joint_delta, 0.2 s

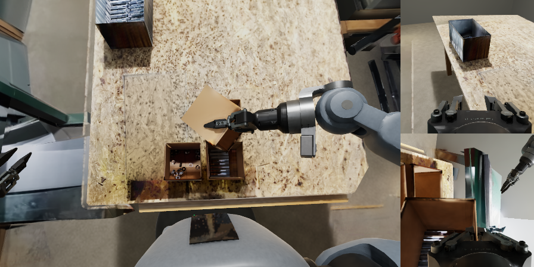R joints -138 -11 94 127 -19 35 -4, 322 -23 273, 9 92 -39, 3 39 92, 3. L joints 147 -50 -114 -122 -64 24 44, 300 449 259, 76 -32 -57, -38 -92 2, 39. Camera 171 10 861, 22 -2 -98, -10 -100 0

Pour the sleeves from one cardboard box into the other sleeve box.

R494504501501478503522498 L500500500500500500500501
